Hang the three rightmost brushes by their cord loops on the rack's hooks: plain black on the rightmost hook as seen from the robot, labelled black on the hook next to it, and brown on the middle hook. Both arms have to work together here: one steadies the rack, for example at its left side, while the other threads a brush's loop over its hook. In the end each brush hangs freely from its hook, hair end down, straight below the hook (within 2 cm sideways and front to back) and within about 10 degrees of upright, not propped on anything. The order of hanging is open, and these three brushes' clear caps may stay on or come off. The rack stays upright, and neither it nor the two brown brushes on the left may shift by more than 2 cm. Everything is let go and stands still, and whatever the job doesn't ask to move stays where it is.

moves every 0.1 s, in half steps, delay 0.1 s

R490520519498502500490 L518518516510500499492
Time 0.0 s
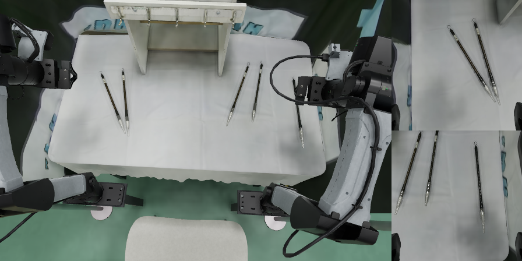C571 R582645326504589546600499492098 L408645338503587550600501491098

R482542540496506502490 L535534531522500498492
R477554553496508502495 L546540540528498497500
R478558565498510502490 L545526552540496498492
R481552570500514502490 L543516564546492497492
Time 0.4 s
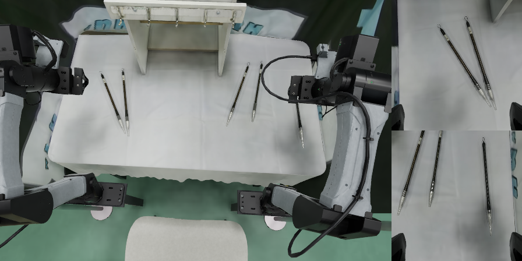C571 R578652330503590543600500493087 L414654340506585552599500488089

R479548570502514500494 L541516568548492497500
R479550572502514500489 L541514570548492497492
R479552572502514500490 L542512572550490497492
R479552572502516502495 L542508572552490495500
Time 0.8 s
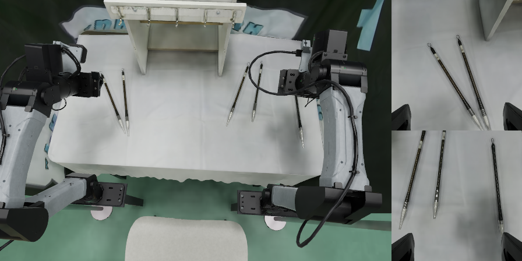C571 R574662339504592540599501489072 L422663346507576565599501488078

R477554575502516502490 L542504572552490495492
R475554573500514502490 L542500572554490493493
R475554573500514502494 L543498570554490493500
R475556571500514502489 L543500570554490493492
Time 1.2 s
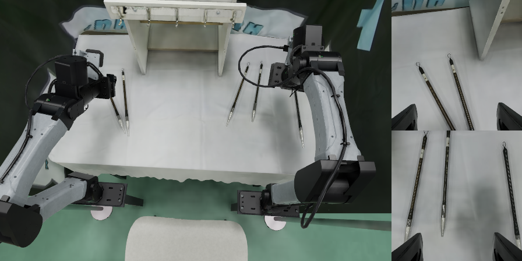C571 R570671350504593537599502485060 L430671353507564576599502489068

R475552573502514500490 L546502572554492493492
R475544573504514500494 L543502570552492493500
R473542575504514500490 L545500568553492491492
R474540577506514501490 L549496567555492490492
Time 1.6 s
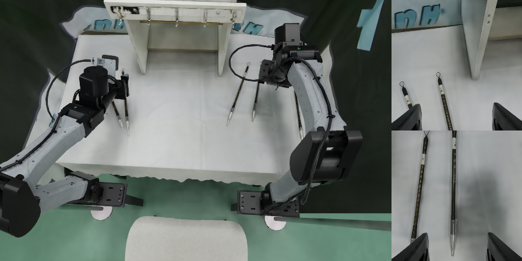C571 R565683358505594533598501480048 L438680361507551586599503490059

R477538573504512502494 L547492564553492491500
R477544569504512502490 L549492563555492488492
R477546569502512502490 L548488561559492488492
R476544563502512500495 L544486556555492488500
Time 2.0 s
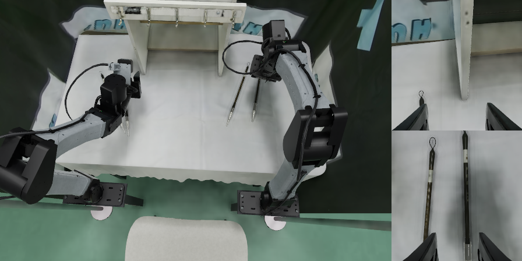C571 R561693369506595531597502475031 L447690370507534594600503491046

R476548561502512500500 L528468537545494489500
R479546552502512500500 L510446521537494490500
R483542548502512500500 L501436512529494491500
R488528537502510500500 L501456506519496494500
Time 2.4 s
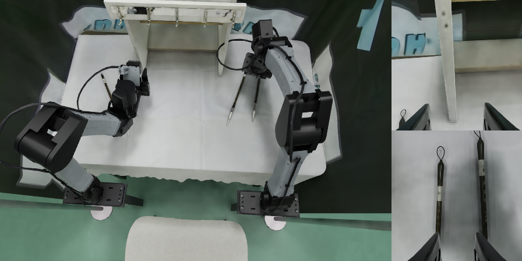C571 R558701375506595529596503471031 L450690374506521598600501493046

R491522531502508500500 L500474502512498499500
R493518527502506500500 L502480502508498499500
R492520525502506500500 L502486500
R492522523 L502492500
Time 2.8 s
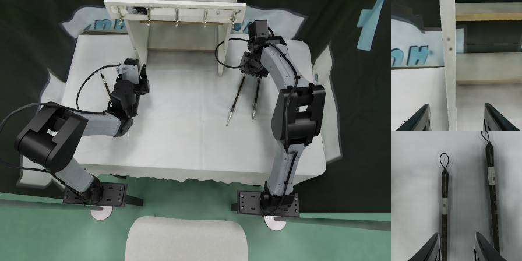C571 R557705379506596529595503468031 L450687375505515599600500495046

R492520519 L500494500
R492516519500504498500
R490514519
R492514519
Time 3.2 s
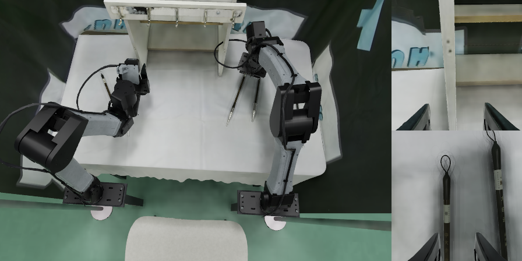C571 R556708381506596528594504467031 L450686375505515599600500495046

R493514513500504498500
R495510511
R497504510
R497502510
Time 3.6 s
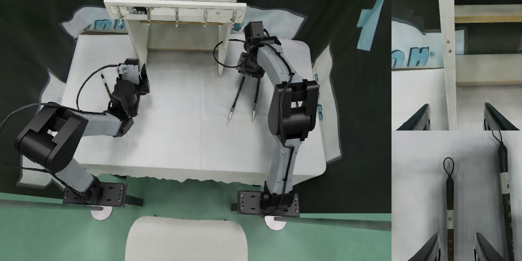C571 R556710382506596527594504466031 L450686375505515599600500495046

R497500510
R497502508
R497502506
hold
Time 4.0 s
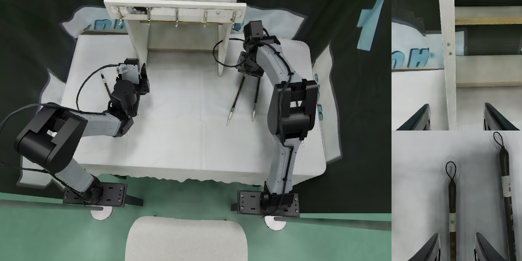C571 R555710383507596528594504465031 L450686375505514599600500495046

hold
hold
hold
hold
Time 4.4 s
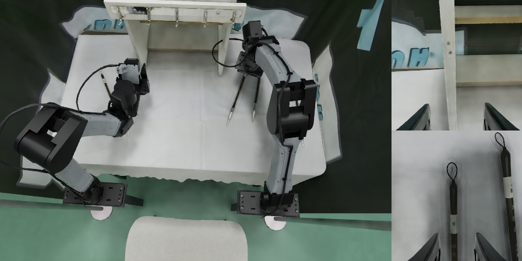C571 R555710383508596528594503465031 L450686375505515599600500495046

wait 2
R500506500
R500512502496500500500
R498516502
R498520502494500501500
R498522498492500499500
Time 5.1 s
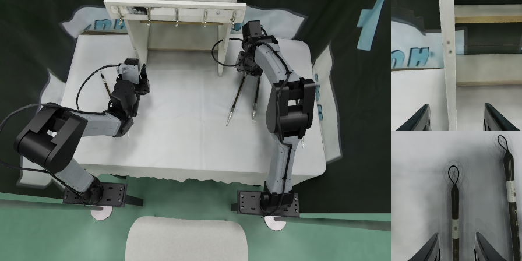C571 R555712384508596528594503465031 L450686375505515599600500495046

R498518500494500499500
R498518498494500501500
R499518492494500501500
R497518494494500501500
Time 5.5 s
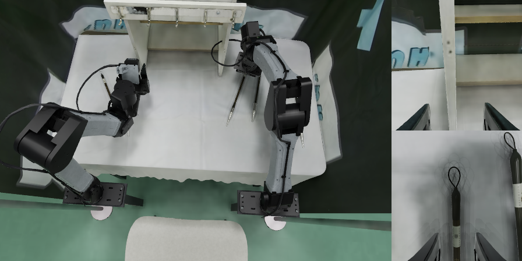C571 R555714385508596526594502465031 L450686375505515599600500495046

R497518494494500501500
R497520494494500501500
R499518492494500501500
R499518492494500501500
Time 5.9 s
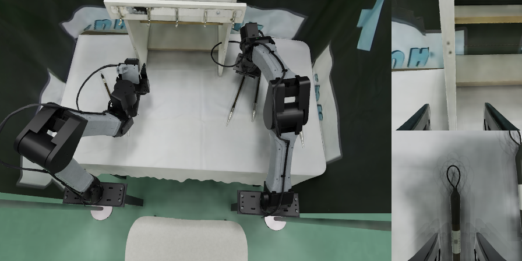C571 R555717385508597524593501465031 L450686375505515599600500495046

R497518494494500501500
R497516494
R497518494
R499520492494500501500
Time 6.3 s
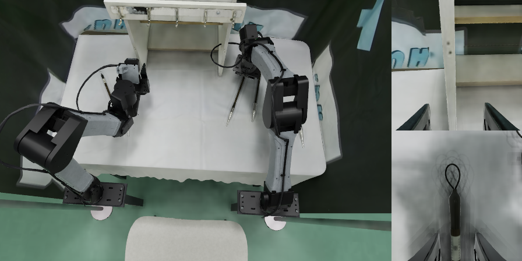C571 R555719385508597523593500464031 L450686375505515599600500495046

R499520492494500499500
R499526492492500499500
R499532490490500499500
R500500500500500500500
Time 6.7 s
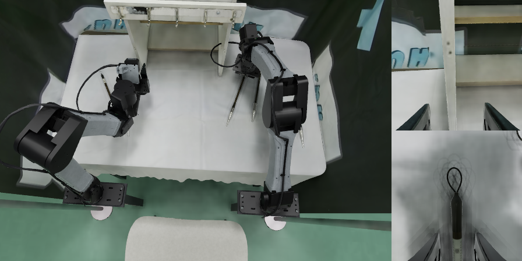C571 R555719386508597523593500464031 L450686375505515599600500495046

R500500500
hold
hold
R500502498500500500470
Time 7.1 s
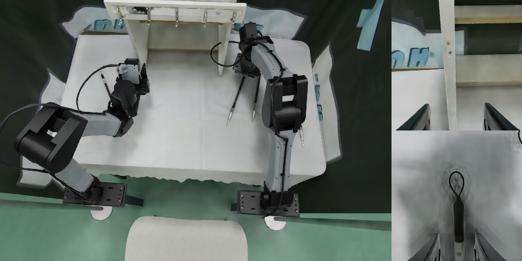C571 R555719386508597523593500464031 L450686375505515599600500495046

R500502498500500500470
R502502496498500500488
R500502496498500500495
R500502496498500500495
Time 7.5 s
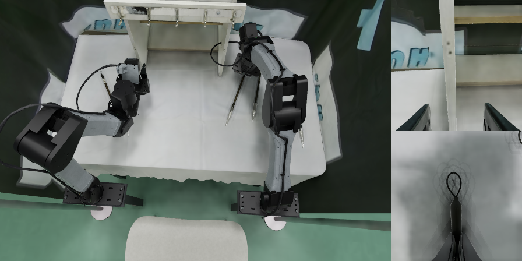C571 R555719386508597524593501464006 L450686375505515599600500495046

R500502496498500500495
R499482474 L499502510
R497462452 L498500520
R495442432 L499502528
R492438443 L496512522
R489420455514498499495 L493528529494500505500
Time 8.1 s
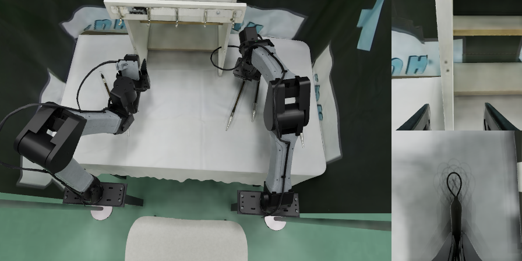C571 R555717379509598520593499464006 L451682378505511599600498495046

R488410457526496497495 L493534535492500505500
R491426467524498498495 L495532531492500505500
R486416479530498499495 L495528533492502505500
R483414488536498498495 L496528537492502505500
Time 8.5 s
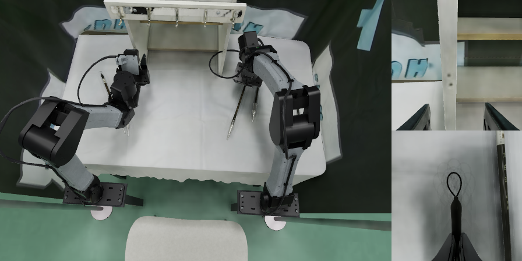C571 R553709370510596525594499466006 L451682382505511599600498495046

R477414472536496496495 L493532545493500507500
R471402473540496496495 L493536549491500507500
R466396483542496496495 L495538531491502507494
R468400485542496496495 L496536517491502507494
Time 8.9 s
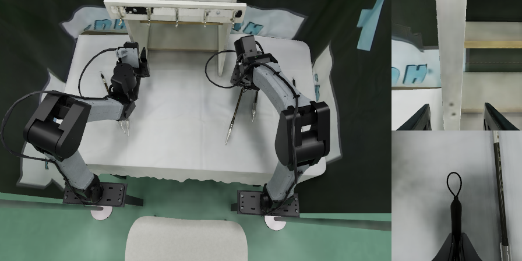C571 R548697364511591540595502470006 L450682390505511599600498495043

R468406485540498496495 L496536504490502505490
R468410481540498496495 L498534502490500505493
R464410484540498496495 L496532502492500505491
R462410486540500496495 L496532502492500505494
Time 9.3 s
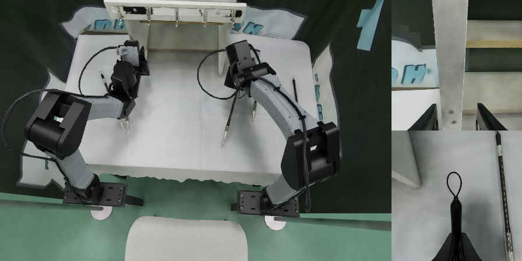C571 R542687361511585552597503474006 L450682390506512599600498494033

R461412490540500496495 L496526502494500505490
R463414490540500496495 L496518502496500504493
R463418488540500496495 L498506500498500502491
R461416490542502498495 L500502500500500500494
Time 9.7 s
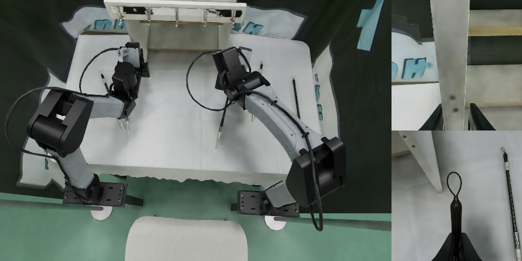C571 R532677357512574566598503480006 L450686390505515599600500494019

R461416492542502498495 L500500500500500500488
R459416494542502500495 L500500500500500500491
R461418494542502500495
R461420494542502500495
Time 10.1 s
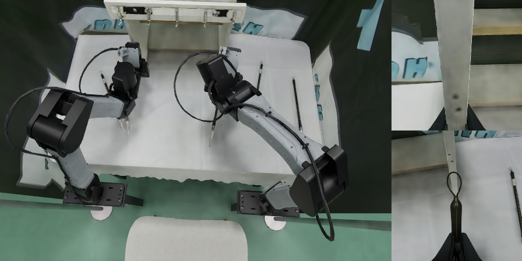C571 R524669355511565576599503483006 L449686391505515599600501495012

R461420494542502500495
R459420496542502500495 L502500500500500500504
R462422498542500500495
R462424498542500500495
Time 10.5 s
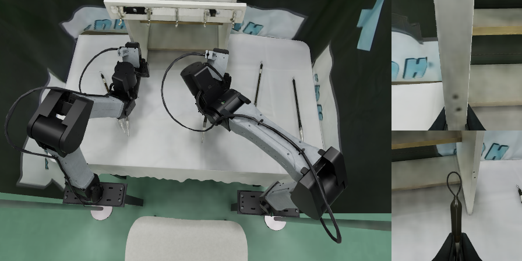C571 R515662354510552585599503487006 L449686391505515599600501495012

R462430500542500500495
R460432502542500500495
R460438504542500498495
R458444506540500498495
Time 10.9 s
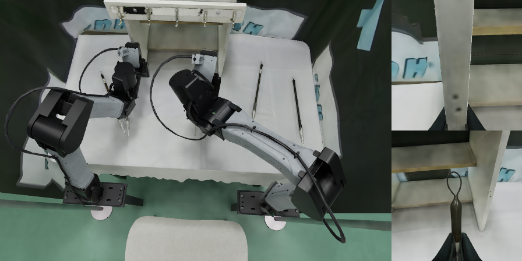C571 R508655353508537593600503490006 L449686391505515599600501495012

R458452506538500498495
R460454506538498498495
R463454508540498500495
R465452508540498500495
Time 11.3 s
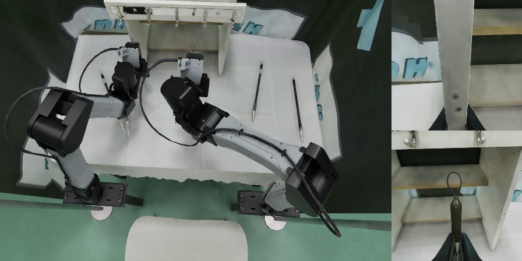C571 R500651353506522597600500494006 L449686391505515599600501495012

R467452509540498500495
R469454507540496502495
R475456507540496502495
R477456506540494502495
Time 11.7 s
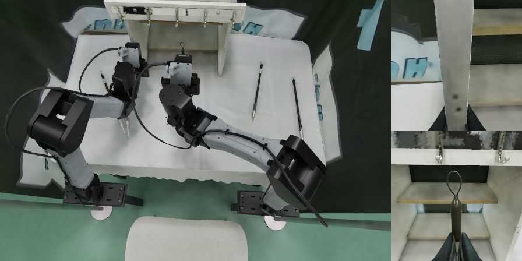C571 R494650355504506600600497496006 L449686391505515599600501495012

R479458506540494502495
R481458508541492504495
R489470515533492505495
R498478518525494506495
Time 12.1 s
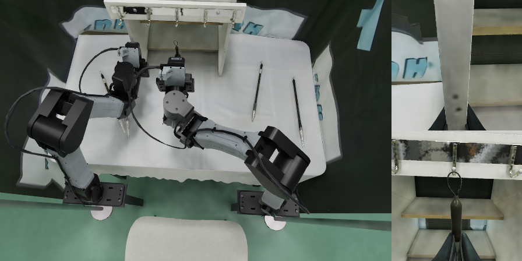C571 R490649358503492600600495497006 L449686391505515599600501495012

R502482520517494506495
R508484521513496505495
R506482516511494505495
R501482514511494505495
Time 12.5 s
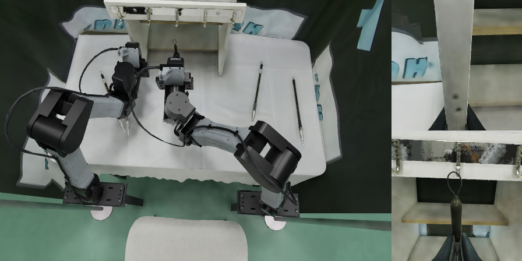C571 R489650360502488599600495497006 L449686391505515599600501495012

R499482514511494505495
R500486518509494505495
R500484520509496505495
R500478518509496507495
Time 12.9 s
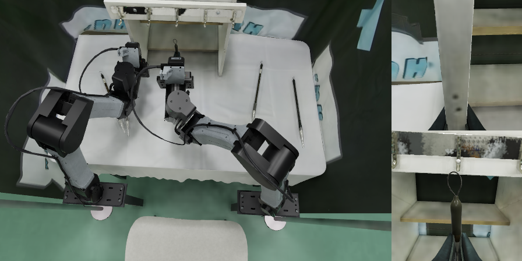C571 R489652362502487599600495498006 L449686391505515599600501495012

R499474512511496507495
R499474506511494507495
R500472504509494507495
R500472504509494507495
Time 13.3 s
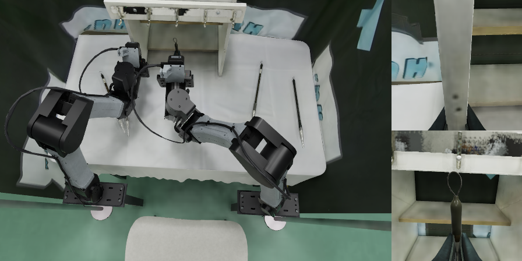C571 R489653364502487599600495498006 L449686391505515599600501495012

R502472504509496505495
R502472504509496507495
R502474504509496505495
R500478502507498505495
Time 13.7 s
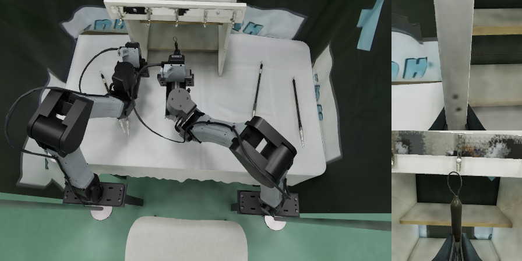C571 R489652364501486599600496499006 L449686391505515599600501495012

R500482500504498504495
R500488498
R500494498
R502496498
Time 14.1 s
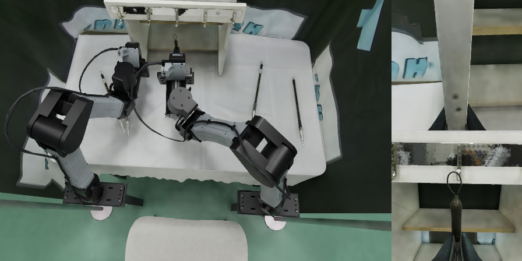C571 R489650364500484599600498500006 L449686391505515599600501495012

R502496498
R502496498
hold
R502496498
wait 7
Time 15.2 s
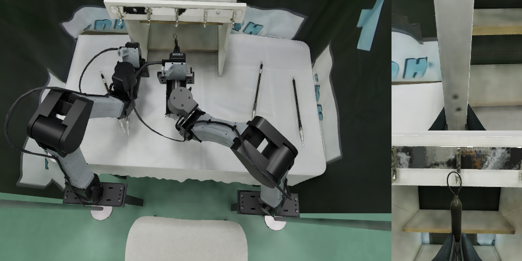C571 R489649364500483599600498500006 L449686391505515599600501495012

R500504500
R500504500
R501504506
R501504514500502500495
R501504512
R500504518500504502495
R500510522
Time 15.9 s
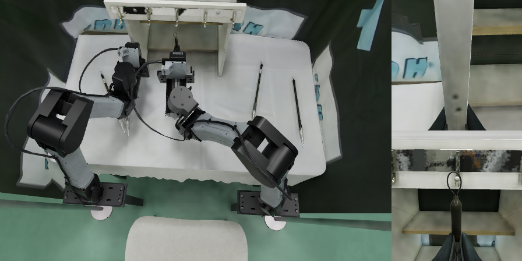C571 R490648365500483598600498500006 L449686391505515599600501495012

R498512520
R498522524498504498495
R497530526498504496495
R494534525496504496495
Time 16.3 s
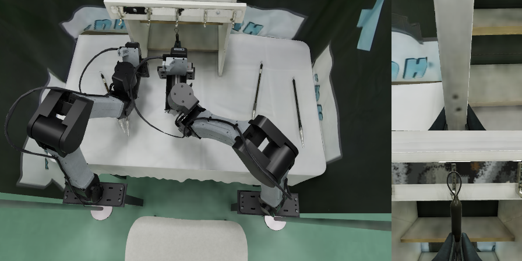C571 R490645367502481598600501498006 L449686391505515599600501495012

R495534527496504496495
R495530527
R494530525
R496534521496504496495
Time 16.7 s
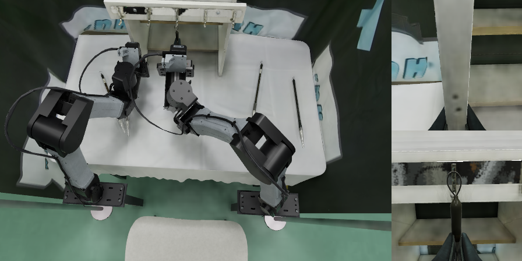C571 R490645368503480598600501497006 L449686391505515599600501495012

R493536515496502496495
R493536513496502496495
R495532513
R495532513
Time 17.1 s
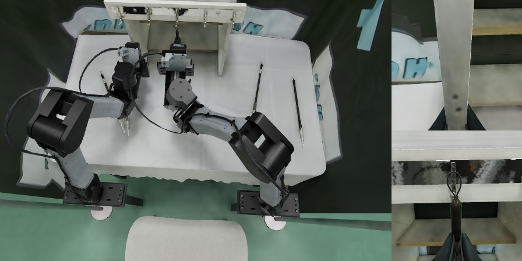C571 R490646369504481598600501496006 L449686391505515599600501495012

R497528510
R501516506
hold
R502494504
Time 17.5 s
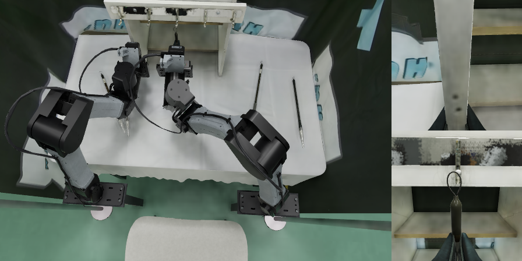C571 R489650371504483598600498496006 L449686391505515599600501495012

R501494508
R501494510502502502495
R499500512
R497506514
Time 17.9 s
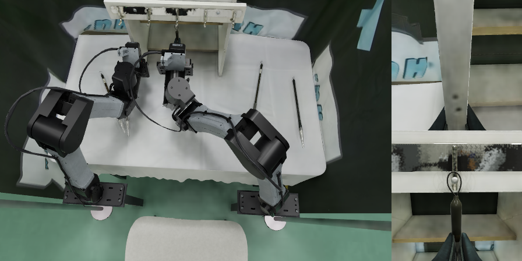C571 R490649372505482598600500495006 L449686391505515599600501495012

R498508516500502500495
R499508512
R499508512
R499510512500502500495
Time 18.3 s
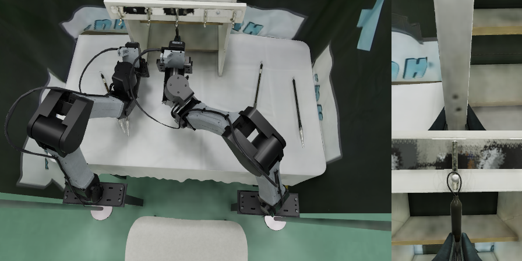C571 R490650374506482598600500493006 L449686391505515599600501495012

R497508512
R497508514
R499508514
R499506512
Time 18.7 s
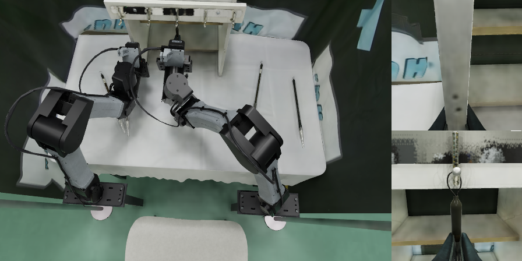C571 R490651376507482598600500492006 L449686391505515599600501495012

R499506506
R496506502
R494504501
R494504501
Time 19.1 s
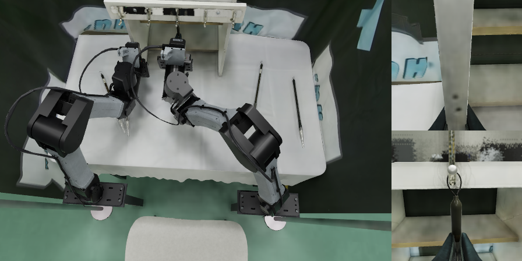C571 R490651377508482598600500491006 L449686391505515599600501495012

R494504501
R494504501
R496502500
R496500498
hold
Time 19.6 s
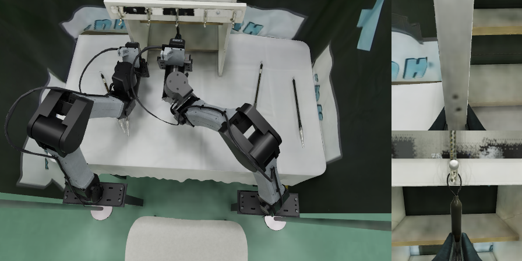C571 R490652378508482598600500492006 L449686391505515599600501495012

hold
hold
hold
hold
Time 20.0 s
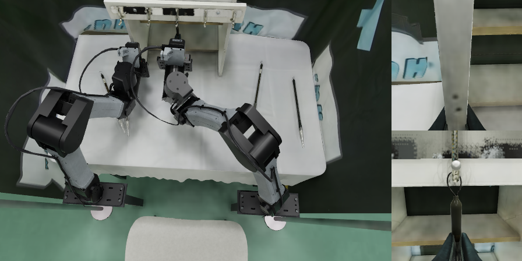C571 R490652378507482598600500492006 L449686391505515599600501495012

hold
R500500500500502500525
R500500500500502500525
R500500500500502500518
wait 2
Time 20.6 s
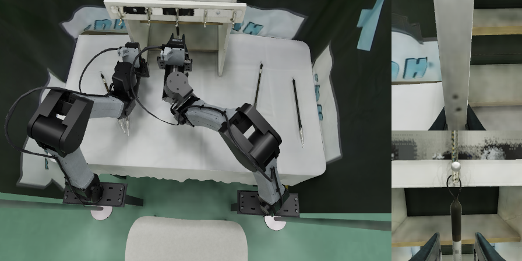C571 R490651378507481598600500493030 L449686391505515599600501495012

hold
R506506475486502501500
R511510451472504503500
R528518435460504504500
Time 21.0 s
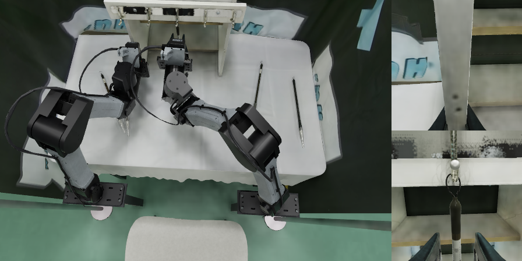C571 R490654377508486599600499491030 L449686391505515599600501495012

R541512425455504509500
R562522435453506509500
R577548448448508507500
R585576461446506501500
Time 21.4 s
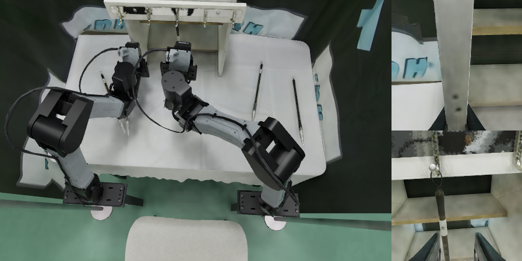C571 R494651368508502600600504492030 L449686391505515599600501495012

R589590469446506500500
R578576478456504498500
R578570480460502500500
R577564482460500502500
